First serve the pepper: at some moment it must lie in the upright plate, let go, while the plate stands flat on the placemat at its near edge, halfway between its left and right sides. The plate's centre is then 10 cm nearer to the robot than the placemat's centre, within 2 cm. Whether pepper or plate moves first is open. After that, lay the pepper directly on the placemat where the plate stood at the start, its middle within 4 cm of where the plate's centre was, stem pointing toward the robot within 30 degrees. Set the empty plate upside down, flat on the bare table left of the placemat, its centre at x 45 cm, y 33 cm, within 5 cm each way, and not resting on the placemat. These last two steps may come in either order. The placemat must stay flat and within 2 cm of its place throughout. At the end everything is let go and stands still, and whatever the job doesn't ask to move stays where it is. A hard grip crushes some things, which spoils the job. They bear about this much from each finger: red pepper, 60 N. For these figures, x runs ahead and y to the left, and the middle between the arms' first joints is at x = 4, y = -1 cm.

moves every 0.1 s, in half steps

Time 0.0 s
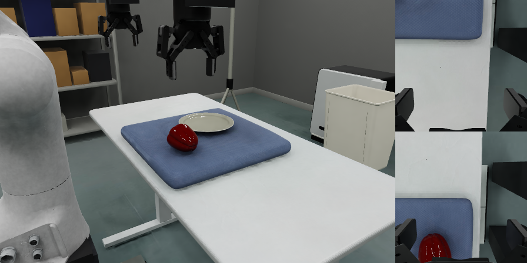C523 R495537408499600497414497448085e395451350 L435534518502600500414502448085e332451456

R499502507 L506502500497494497460
R499502513499500501500 L511502500494486495460
R500512533497498506500 L530514500490470488460
R501518547498498509500 L544526500485458484468
R500532565496498510500 L562546497474444478479
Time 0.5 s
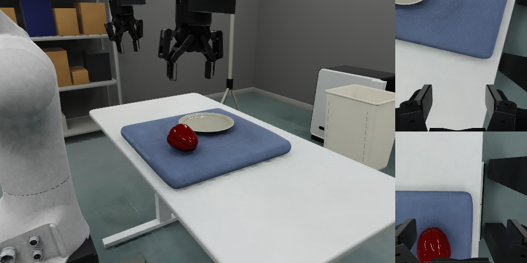C523 R495540415494600495415493447085e402448354 L441538518513599492432503427046e336449459

R499538575495496512500 L572554498464432477489
R497552586493496513500 L581570501457424479500
R501560591493496513500 L586580498452424481500
R501568591493496513500 L589590495445426482500
R499570589492496512500 L589592498441428484500
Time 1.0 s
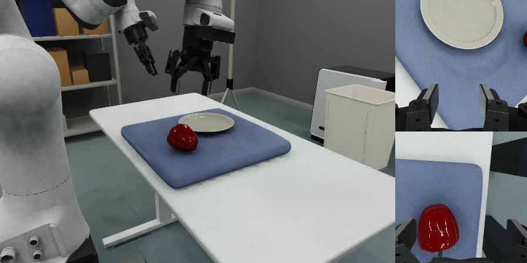C523 R494555437483598489419480444085e424443370 L462558517543585470494469405040e356443474

R499570586492496512500 L586590501436434490500
R501568582492496512500 L586588501432436492500
R503560565492496512500 L571578503430444493500
R504552552491496510500 L555568505432450494500
R503540532492496509500 L534548501440462497500
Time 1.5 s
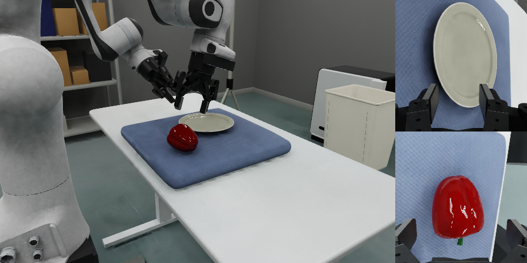C523 R493572454474595481424467443085e444447387 L479578516567558453534420450040e388448491

R501532523493498507500 L521542503452472499500
R502520507 L513524501467484500500
R501512501497498503500 L507514504482490499500
L503504503492496500500
hold
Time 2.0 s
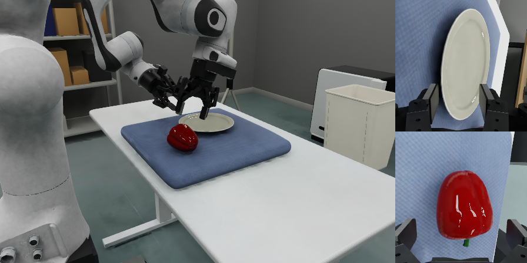C523 R493576456471593478426464443085e449450392 L481583516573547450539412473040e397453498

hold
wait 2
R486520498500490500500 L501506499
R472538496500480500500 L504510498
R471552493500486497500 L507518495
R484550488 L510524493
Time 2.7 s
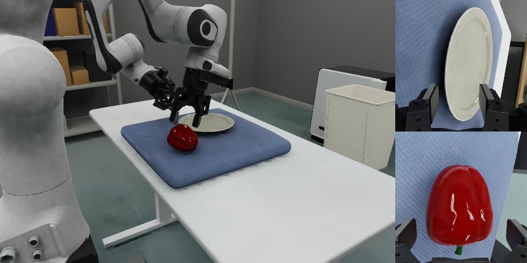C523 R488583455474593475432463437085e450450394 L481586515572547450539412473040e399454498

R494546486 L512528490
R491546486 L515528489
R491538492 L515520489
R493528493 L515516489
R497514497 L516508488
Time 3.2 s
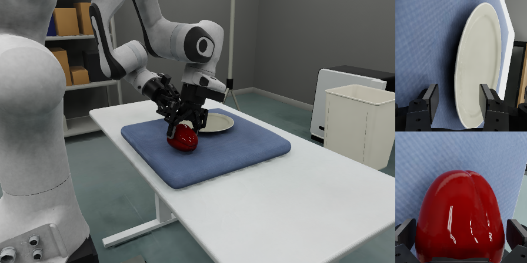C523 R486592452474593475432464437085e453452396 L485591512572547449539412474040e404458500

R497510497 L519506488
R499504499 L521502486
L519502488
R500500500500500500460 L522502488
R500500500500500500460 L522502488
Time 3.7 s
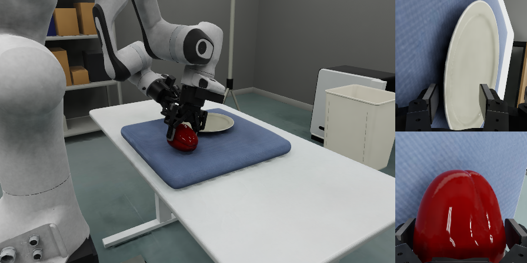C523 R486593452474593475432464437078e453452396 L489592509572547449539412473040e405458498

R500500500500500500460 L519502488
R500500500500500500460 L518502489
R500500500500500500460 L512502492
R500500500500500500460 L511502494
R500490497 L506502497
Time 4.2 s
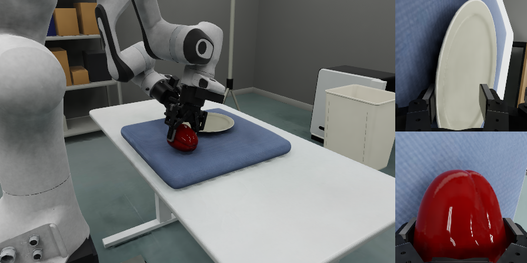C523 R486593452474593475432464437075e452452395 L492592507572547449539412473040e407459498

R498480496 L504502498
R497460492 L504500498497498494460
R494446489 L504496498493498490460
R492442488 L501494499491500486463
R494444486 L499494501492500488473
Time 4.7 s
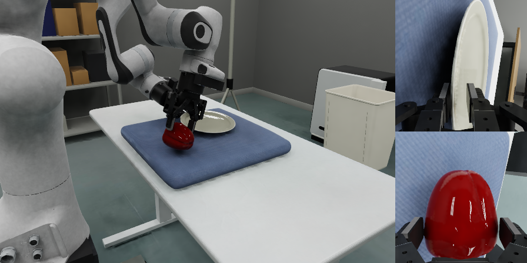C523 R486582450474593475432464437067e447448390 L493591507575540448533408478012e408460500

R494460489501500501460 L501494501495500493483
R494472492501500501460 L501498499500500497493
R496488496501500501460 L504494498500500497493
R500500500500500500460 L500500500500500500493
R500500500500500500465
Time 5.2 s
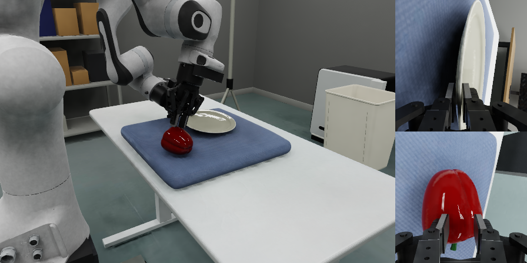C523 R485578448474593475432464436020e443447387 L493591507576538447532408479007e408461501

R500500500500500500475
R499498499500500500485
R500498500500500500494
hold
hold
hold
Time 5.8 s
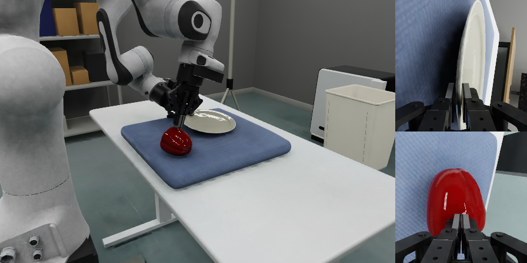C523 R485578448474593476432464436001e443447387 L493591507576538447532408479007e408461501

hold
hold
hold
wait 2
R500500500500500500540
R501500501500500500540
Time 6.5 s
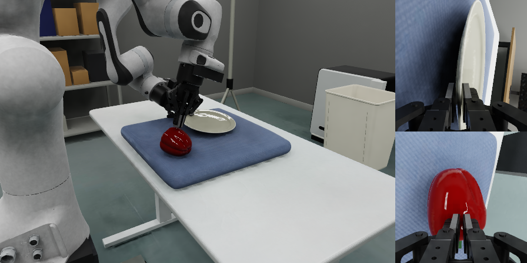C523 R485577448474593476432464436010e443447387 L493591507576538447532408479007e408461501

R502500504500498500540
R505500507499496501540
R505502507499496501540
R506504508499498501540
R503504506500498500540
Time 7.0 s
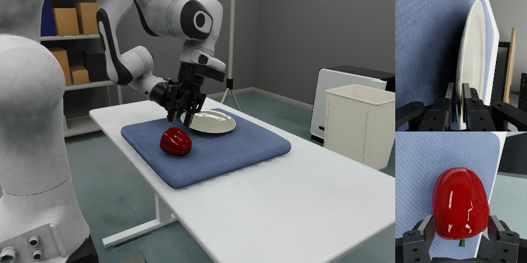C523 R486577450474593474433464435056e444447388 L493591507576538447532408479007e408461501

R502502504500498500534
R501502501501500501525
R501502501501500501515
R501502501500500500506
hold
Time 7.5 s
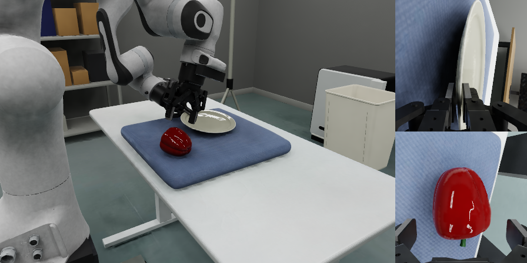C523 R486577450474593474433464435085e444447388 L493591507576538447532408479007e408461501

hold
hold
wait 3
R496510496500492500500
R491520489500484500500
R485538486500488500500
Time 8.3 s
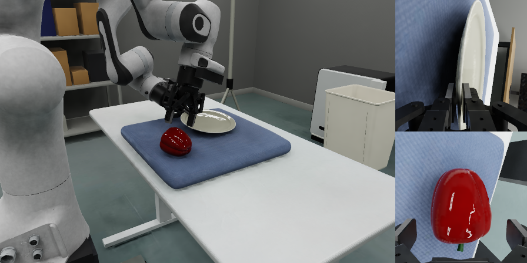C523 R485580449476593473438463430085e445448389 L493591507576538447532408479007e408461501

R487548485
R491550486
R491546486
R491534489
R493526490
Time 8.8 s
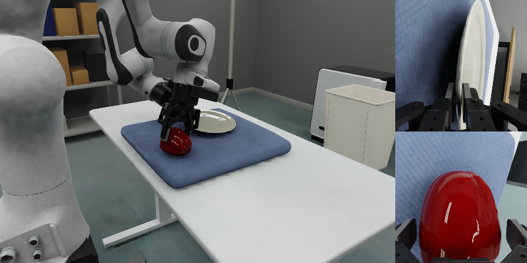C523 R482591446476593472439463430085e448449392 L493591507576538447532408479007e408461501

R496514496
R499508499
hold
hold
R499500499500502500460
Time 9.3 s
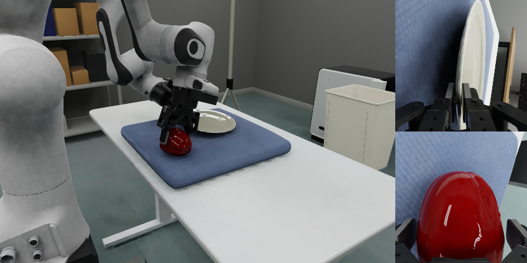C523 R482593445476593473439464430083e449450393 L493591507576538447532408479007e408461501

R499500499500502500460
R499500499500500500460
R499500499500500500460
R499500499500500500460
R499500499500500500460
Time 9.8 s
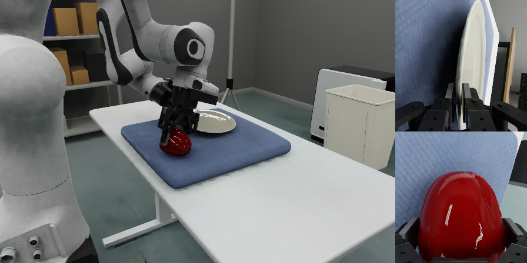C523 R482593445476593473438464430075e448450392 L493591507576538447532408479007e408461501

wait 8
R500490500
R501480501
R501460501
R501448501
R501442501
R501444501
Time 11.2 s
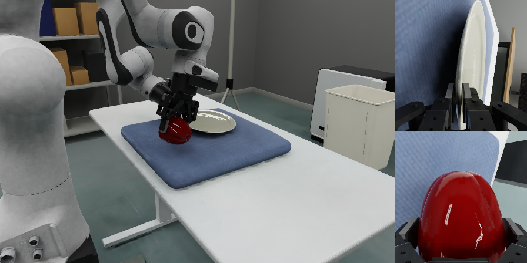C523 R481582445476593473438464430075e443447388 L493591507576538447532408479007e408461501

R501458501
R501470501
R503486500
R503494500
hold
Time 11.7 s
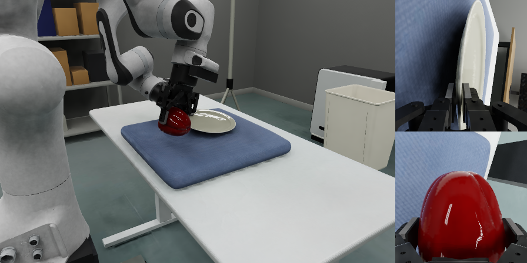C523 R482577445476593473438464430075e440445385 L493591507576538447532408479007e408461500

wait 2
R501498501500498500490 L497492497
R501498501503494500490 L493482493
R500500503504486498490 L479476478
R502500504504480496490 L466478466
R500500511505472494490 L447492448
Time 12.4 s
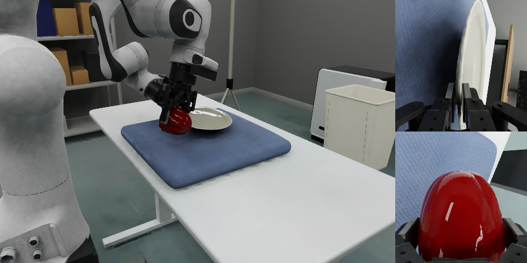C523 R482577446480594473447466422075e439445385 L487587502576538447531407479007e403457498

R502500518508466494490 L437498442
R502502524511460494490 L431502436
R503502527511456494490 L432500435
R502504537513454495490 L442504444
R500502544513454495490 L450510451
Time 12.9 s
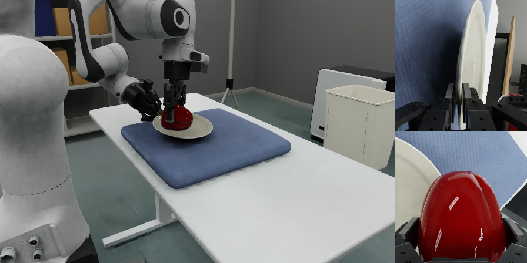C523 R482577454495597478481477405075e437445385 L470588486576538447532408479007e395451493

R502504545514454497490 L470516470
R501506547513454498490 L482516481
R503506547513454501490 L497516494503500503493
R503506547513454501490 L500514500506500508493
R502508542513454501490 L504510501510500512533
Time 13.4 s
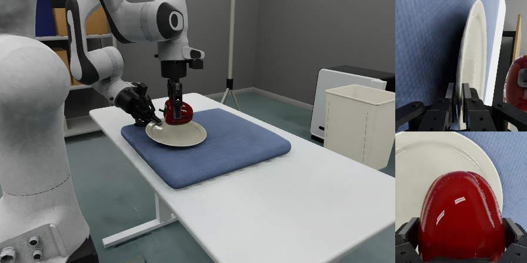C523 R482578466502599489524489404075e438446387 L467591483574542448534409476008e395451492

R500512535511454502490 L503506500509498514533
R500520527510460504490 L500506500505498510531
R501524523510464507490 L496506502502500504522
R501530517509472505490 L485506511500500500512
R500530511507478504490 L477504517
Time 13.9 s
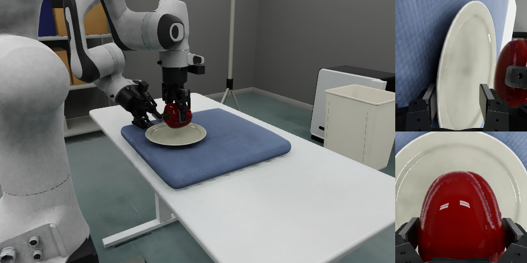C523 R482583472500600498555498416075e442447391 L466591483573547450538412473040e393450490

R500530506504484501490 L471504520
R500530503503490500490 L472502518
R501526501 L483502509
R501524501 L490502505
R501518501 L499504501
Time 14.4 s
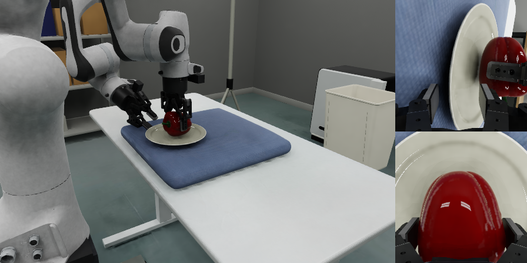C523 R482590473500600499560499420075e445449394 L461591486573546450538411474040e391449491

R501514501 L499504501
R501508501 L499504501
R501506501 L499504501
R501506501500500500514 L499504501
R501506501500500500510
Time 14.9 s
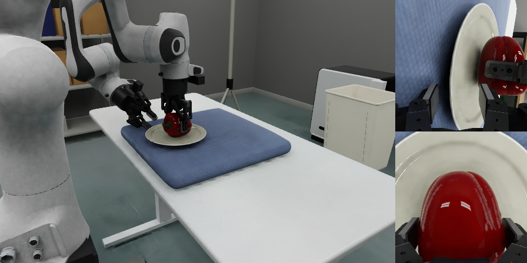C523 R482590473500600499560499420078e446450395 L461592486573547450538412474040e391449492

R501506501500500500510
R500504500
hold
hold
hold
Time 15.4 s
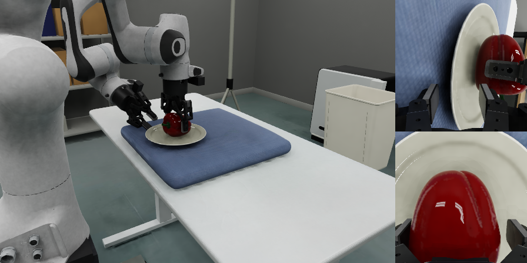C523 R482591473500600499560499420085e446450395 L461592486573547450539412473040e392449492

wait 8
R500490500
R500480500
R499462501
R497450500
R497444500
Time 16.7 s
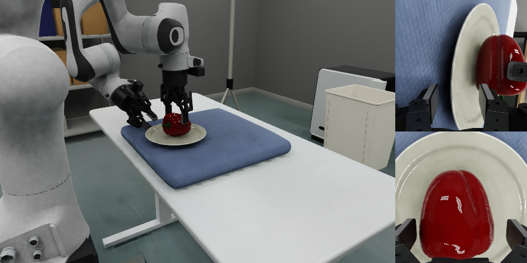C523 R482582473501600500559499420085e442447391 L461592486573547450539412473040e392449492

R499446499
R497462500
R497474500
R497490500
hold
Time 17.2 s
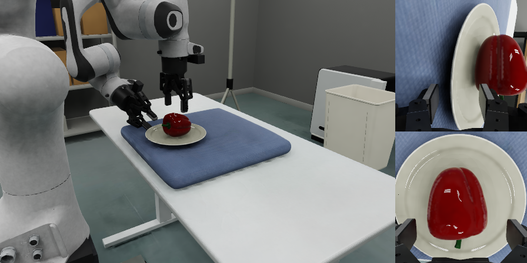C523 R482575473501600499559499420085e437445387 L461592486573547450539412473040e392449492

hold
hold
hold
hold
R499512504501494501500
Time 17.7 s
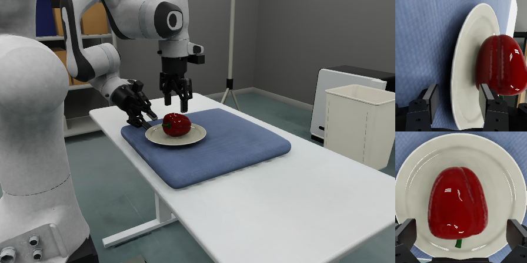C523 R482575473500600499560499420085e437446387 L461592486573547450539412473040e392449492

R498524509501488501500
R498542509501492501500
R500548503
R503550500
R503548500
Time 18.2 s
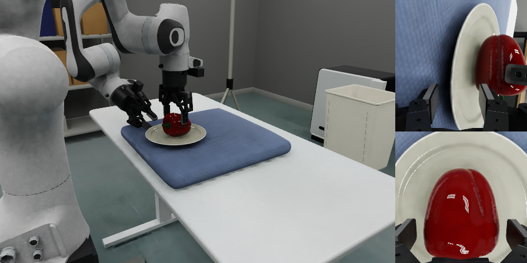C523 R481586474499600500564501423085e443448392 L461592486573547450539412473040e392449492

R503538500
R501530501
R501516501 L499500499
R500510500
hold
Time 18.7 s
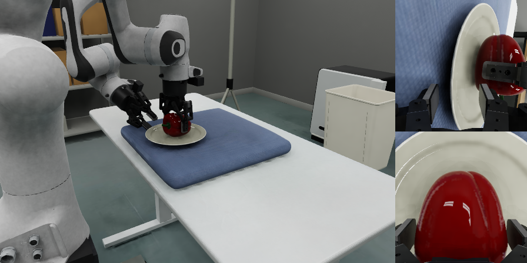C523 R481591474499600500564501423085e447450396 L461592486573547450539412473040e392449492

hold
R500500500500500497460
R500500500500500497460
R500500500500500500460
R501500499500500500460
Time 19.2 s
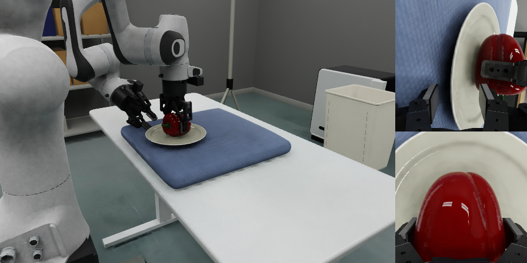C523 R481591474500600500564500423075e447450396 L461592486573547450539412473040e392449492

R501500499500500500460
R500500500500500500460
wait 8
R503490500 L506500497
R507478501 L510502495
R514454499 L518502489
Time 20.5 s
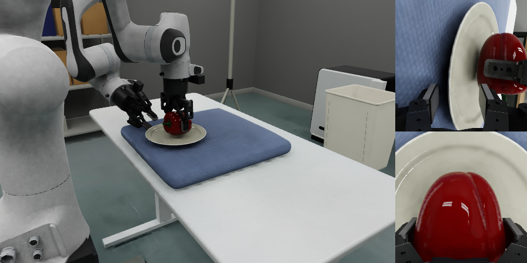C523 R483589474500600500564500423075e446449394 L462591486573546450538411474040e392449491

R518438501 L521502486
R518434501 L522504485
R516438501 L523504486
R511456500 L519504491
R508466500 L515504492
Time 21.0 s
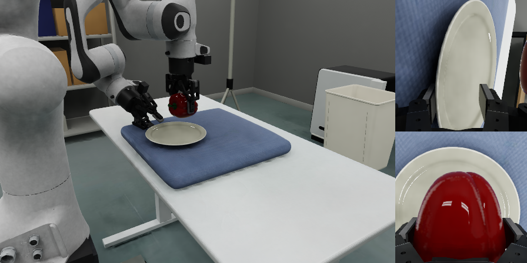C523 R487575474500600500564500423075e440446388 L467592482573547450538412473040e394450490

R504486501 L507502495
R500494503 L504502498
L503500500497500497460
L503498500494500492460
L503496500491500486464
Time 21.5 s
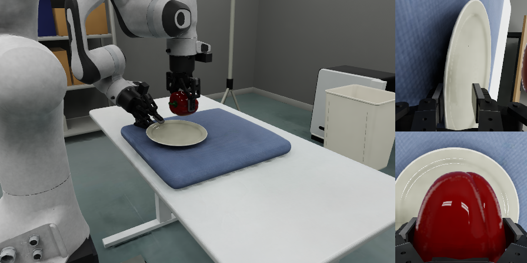C523 R487574474500600500564500423075e439446388 L468591482575543449535410476021e395451491

L499496501491500486474
L500496500495500493484
L501498501499500499493
L503496500500502500493
L503498500497500500493
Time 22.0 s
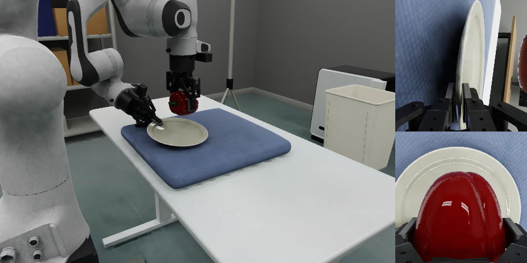C523 R487574474500600500564500423075e439446388 L467591482576538448531408478007e397452493

hold
hold
hold
hold
hold
L497488506
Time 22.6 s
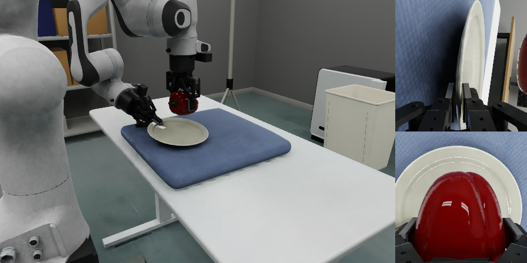C523 R487574474499600500564500423075e439446388 L468591482576538448531407479007e397452493

L493478510
L483472530
L471476544
L457482567
R500500500500502500490 L452484578
